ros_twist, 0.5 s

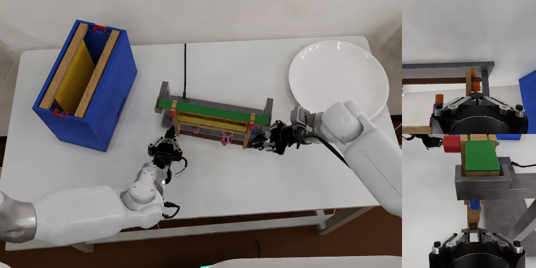R 525 -130 57, 14 61 -78, 98 -22 0, 16. L 572 97 79, 89 -16 -42, 20 98 3, 0. Camera 108 26 1081, 40 -1 -91, -2 -100 0

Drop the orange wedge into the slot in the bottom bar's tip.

right_twist: {linear: {x: 0.000, y: 0.000, z: 0.000}, angular: {x: 0.00, y: 0.00, z: 0.00}}
right_gripper: {position: 0.031}
left_twist: {linear: {x: 0.003, y: -0.001, z: 0.003}, angular: {x: 0.00, y: -0.01, z: 0.00}}
left_gripper: {position: 0.000}
